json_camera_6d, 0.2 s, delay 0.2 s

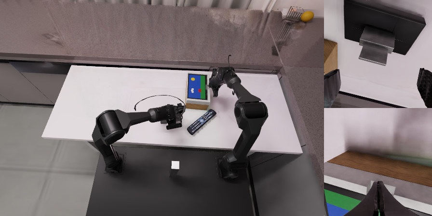R 293 -128 1028, -4 16 99, -2 99 -16, 0. L 43 15 947, 7 -1 100, -97 22 7, 91. Camera 947, 0 -48 -88
{"right": {"position": [0.293, -0.128, 1.028], "rotation": [0.999, 0.026, 0.035, -0.020, 0.986, -0.165], "gripper": 0.000}, "left": {"position": [0.043, 0.015, 0.947], "rotation": [0.217, 0.976, -0.009, -0.974, 0.217, 0.070], "gripper": 0.091}}

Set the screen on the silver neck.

{"right": {"position": [0.279, -0.126, 1.033], "rotation": [0.999, 0.030, 0.034, -0.024, 0.984, -0.176], "gripper": 0.000}, "left": {"position": [0.037, -0.017, 0.946], "rotation": [0.533, 0.842, -0.079, -0.817, 0.537, 0.212], "gripper": 0.033}}
